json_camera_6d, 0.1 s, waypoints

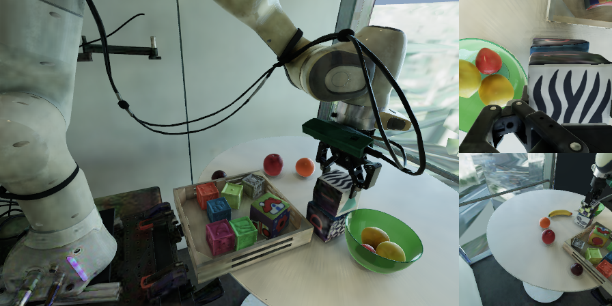R 270 84 560, -2 88 47, -50 -42 76, 75. Camera 480, 2 -88 -48
{"arm": {"position": [0.270, 0.084, 0.560], "rotation": [-0.866, 0.223, -0.447, -0.499, -0.417, 0.760], "gripper": 0.075}}

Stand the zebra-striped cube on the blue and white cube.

{"arm": {"position": [0.268, 0.073, 0.554], "rotation": [-0.867, 0.222, -0.447, -0.499, -0.419, 0.759], "gripper": 0.088}}
